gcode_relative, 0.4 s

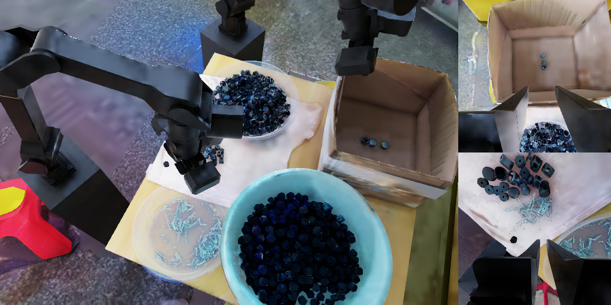R 244 -119 64, -3 -12 -99, 96 -28 0, 9. L 412 238 216, 42 15 -90, 39 -92 3, 34. Camera 521 -278 716, -31 34 -89, 74 67 0

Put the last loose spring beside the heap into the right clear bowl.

T1 G91 G1 X-2.7 Y1.3 Z-16.9 A-0.2 B-0.1 C1.3 S8.7
T2 G91 G1 X0.0 Y0.0 Z0.0 A0.0 B0.0 C0.0 S34.5
